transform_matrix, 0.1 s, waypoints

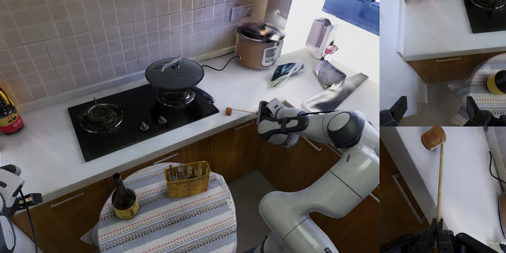R 650 -661 127, 79 -1 -62, 57 -36 74, 5. L 345 400 406, 48 2 -88, 1 -100 -2, 87. Camera -168 61 1145, 63 -24 -74, -36 -93 0
right matrix: 0.228 0.574 0.787 0.650 0.935 -0.355 -0.012 -0.661 0.272 0.738 -0.617 0.127; gripper: 0.005
left matrix: 0.876 0.014 0.483 0.345 0.003 -1.000 0.023 0.400 0.483 -0.019 -0.875 0.406; gripper: 0.087

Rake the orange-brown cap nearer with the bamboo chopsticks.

right matrix: 0.249 0.575 0.779 0.643 0.929 -0.369 -0.024 -0.669 0.274 0.730 -0.626 0.123; gripper: 0.000
